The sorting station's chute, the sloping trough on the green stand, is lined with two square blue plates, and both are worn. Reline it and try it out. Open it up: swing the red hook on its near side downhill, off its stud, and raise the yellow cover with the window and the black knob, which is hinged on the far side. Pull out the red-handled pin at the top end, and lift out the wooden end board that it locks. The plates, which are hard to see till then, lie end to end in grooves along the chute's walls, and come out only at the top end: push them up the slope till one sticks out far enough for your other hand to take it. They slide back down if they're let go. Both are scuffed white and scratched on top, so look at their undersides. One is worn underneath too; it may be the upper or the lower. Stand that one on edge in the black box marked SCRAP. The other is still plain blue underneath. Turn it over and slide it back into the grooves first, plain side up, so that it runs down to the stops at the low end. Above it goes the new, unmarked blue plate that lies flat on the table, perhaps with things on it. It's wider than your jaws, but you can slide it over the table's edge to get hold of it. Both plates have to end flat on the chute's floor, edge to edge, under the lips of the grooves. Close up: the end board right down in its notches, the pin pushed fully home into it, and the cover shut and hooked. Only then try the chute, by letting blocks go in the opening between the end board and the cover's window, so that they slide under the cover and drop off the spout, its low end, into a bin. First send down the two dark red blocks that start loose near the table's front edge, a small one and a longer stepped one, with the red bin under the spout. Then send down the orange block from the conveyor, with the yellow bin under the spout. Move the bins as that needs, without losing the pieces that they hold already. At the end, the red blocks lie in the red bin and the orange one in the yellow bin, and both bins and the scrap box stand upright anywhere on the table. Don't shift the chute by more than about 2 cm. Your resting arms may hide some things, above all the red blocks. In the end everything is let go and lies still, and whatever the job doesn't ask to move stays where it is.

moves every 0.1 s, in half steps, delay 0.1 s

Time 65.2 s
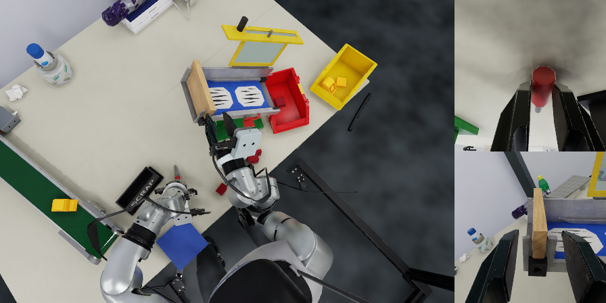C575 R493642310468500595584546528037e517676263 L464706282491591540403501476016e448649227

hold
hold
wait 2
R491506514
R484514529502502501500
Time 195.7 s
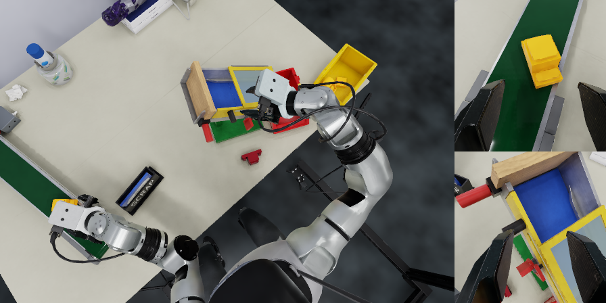C575 R510646317420554527528493596059e568633274 L402681262422556526531499595061e472669236

R537506448496494505500
R532502467
R536518475501494496500
R537538473498488490500
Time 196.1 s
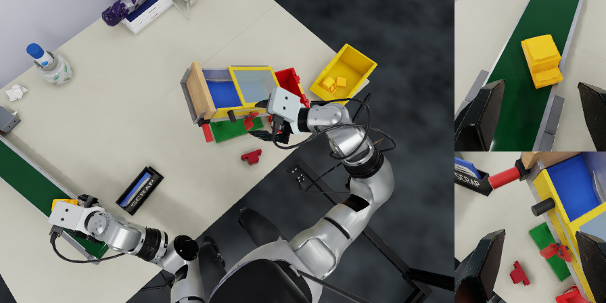C575 R515648309418553522524496597061e573640271 L402681262422556526531499595061e472669236

R541548474494488488500
R535548479499486486500
R535558482497484485500
R534564484498482483500
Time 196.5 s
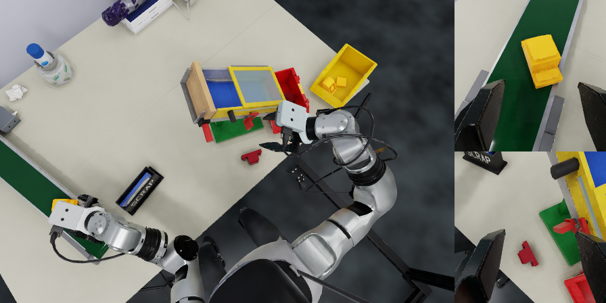C575 R522658304421560512515500599061e576645267 L402681262422556526531499595061e472669236

R529570487498482483500
R524578489500480482500
R522580489497480482500
R518584494498482480500
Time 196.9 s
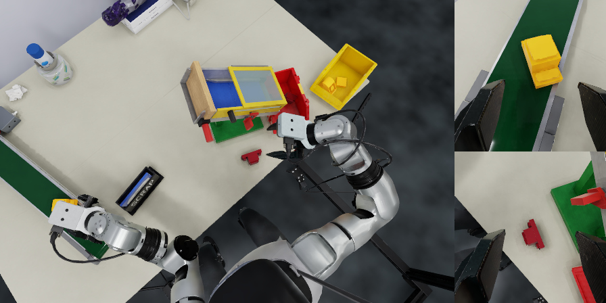C575 R526670301426567502502499600061e578648264 L402681262422556526531499595061e472669236

R513586497498486480500
R510582498497488482500
R508556499497492487500e500496500
R506546499498496490500e499494502
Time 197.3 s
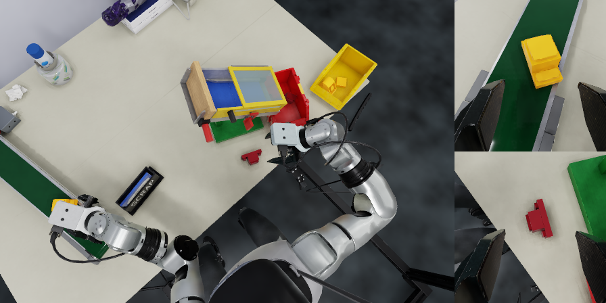C575 R527682301433574496494500600061e578650264 L402681262422556526531499595061e472669236

R501542498499498492500
R497540500498498493500
R499536502498498493500
R502532501498498493500
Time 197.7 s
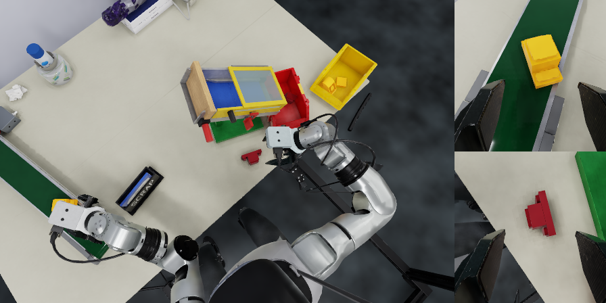C575 R526688302435576494492501600061e577650265 L402681262422556526531499595061e472669236

R504528501499498494500
R506526499
R504524501499500494500
R503522500
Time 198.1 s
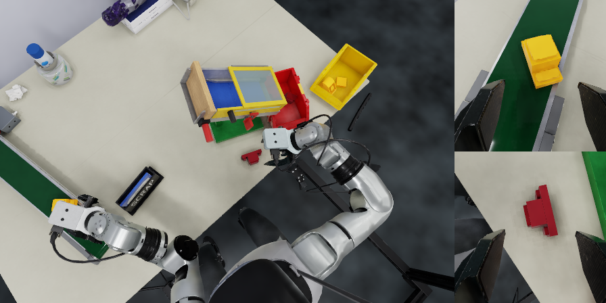C575 R526691302437577493490501600061e576651265 L402681262422556526531499595061e472669236

R503520500
R506516499
R504510501
R504506501
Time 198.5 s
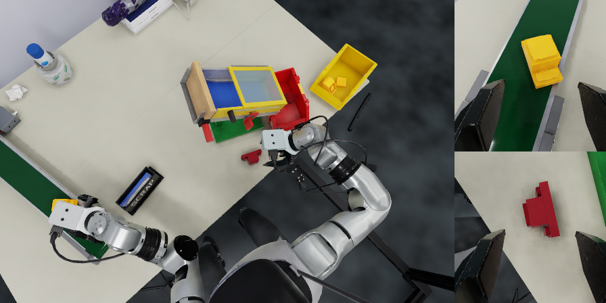C575 R525693302438578493490501600061e576651266 L402681262422556526531499595061e472669236

R504504501
R506504499
R506504499
R504504498
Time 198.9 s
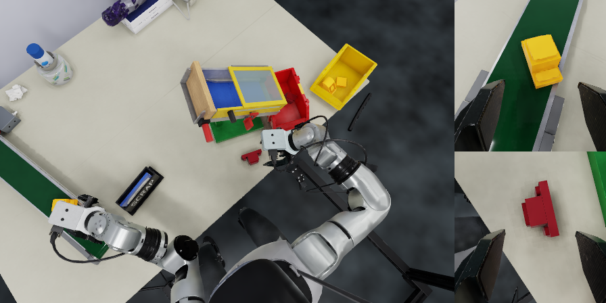C575 R526694302438578493490501600061e576651266 L402681262422556526531499595061e472669236

hold
hold
hold
hold
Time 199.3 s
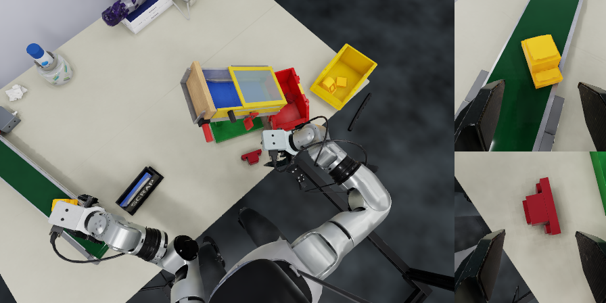C575 R526694302438578493491502600061e576652266 L402681262422556526531499595061e472669236

R481522498501502498487
R464546497500504500487
R457558493498502499492
R465558492
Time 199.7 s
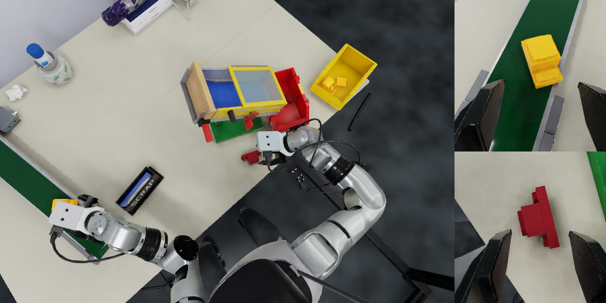C575 R520699302437577495492500600049e574655267 L402681262422556526531499595061e472669236

R484538495498500493500
R497520495
R503508497500500497460
R500502500500500500460
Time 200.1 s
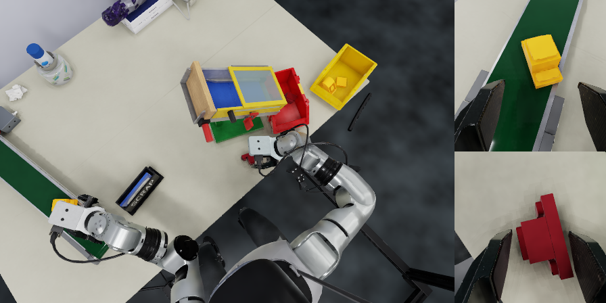C575 R518704301438579495493501600035e572658268 L402681262422556526531499595061e472669236

R501502498500500500466
R500502497498500499470
R500502497498500499470
R500502497498500499470
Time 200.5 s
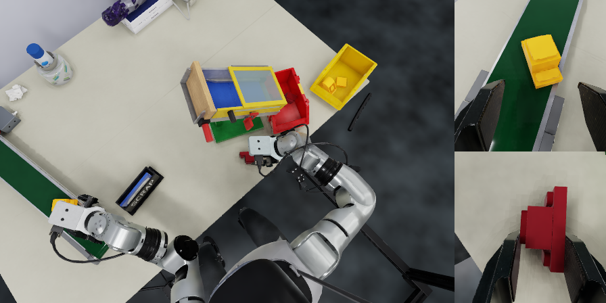C575 R518704301439579495493501600031e572657268 L402681262422556526531499595061e472669236

R503468487
R506436477
R495406478497498503490
R480392489496498507490
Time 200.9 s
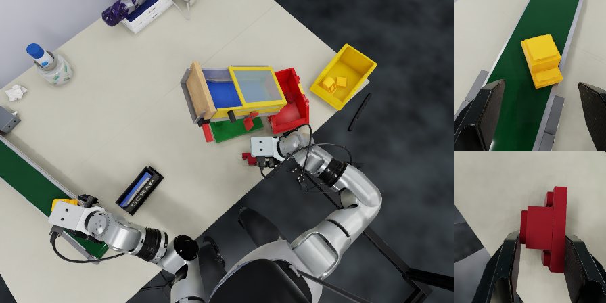C575 R520696298440580494493502600031e573653268 L402681262422556526531499595061e472669236

R475378495492498509490
R474368497491498511490
R477362497492498516490
R482364500492498519490
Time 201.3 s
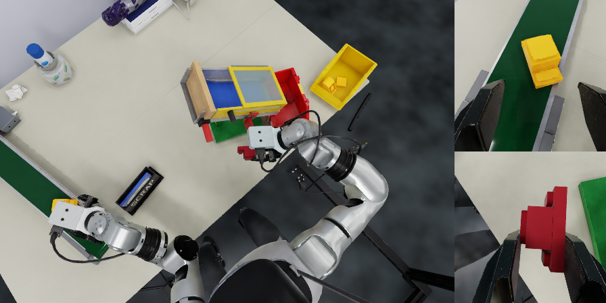C575 R515673298436576491489503599031e572643272 L402681262422556526531499595061e472669236

R487364507496496527490
R489360514499494533490
R492376522505494538490
R494390529510496539490
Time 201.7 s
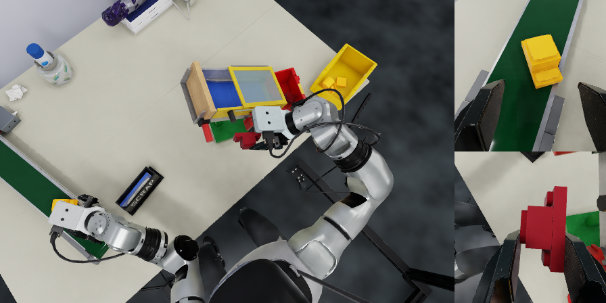C575 R512649300424564489485500599031e569635273 L402681262422556526531499595061e472669236

R497424539511498534490
R496438546514500530490
R493464556515504523490e489484504
R488480565515508517490e483490512
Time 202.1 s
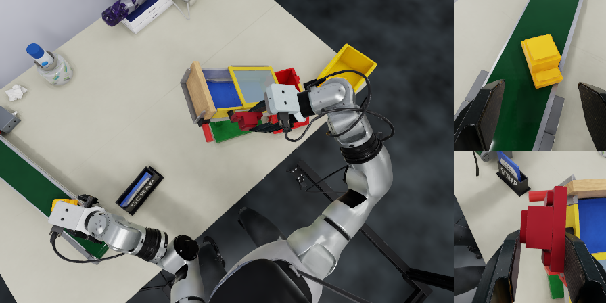C575 R511638307414550492485489598031e567633275 L402681262422556526531499595061e472669236

R482500573512514507490
R477514579511518499490
R481528580509520489490
R481534580507524482490
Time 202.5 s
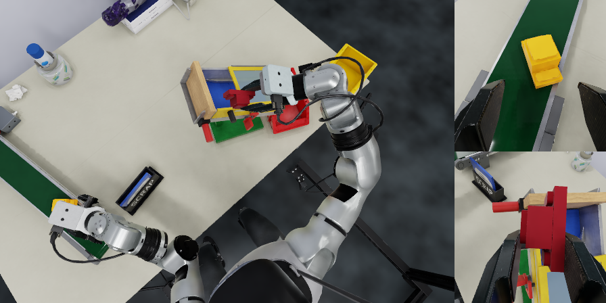C575 R506638319412547502492481598031e561633279 L402681262422556526531499595061e472669236

R480536579506526479490
R479536576506526477490
R484532557504520483490
R488528540503516487490
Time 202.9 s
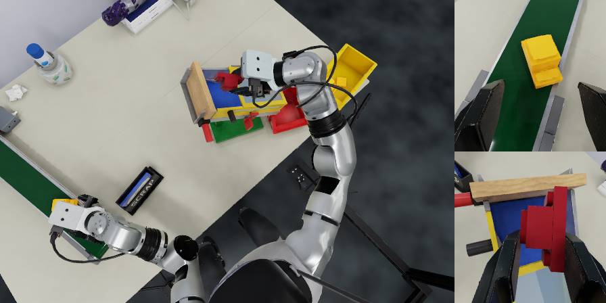C575 R501643331418556514502479598031e552634284 L402681262422556526531499595061e472669236

R482534519502508494490
R471536507
R469532500
R468520498
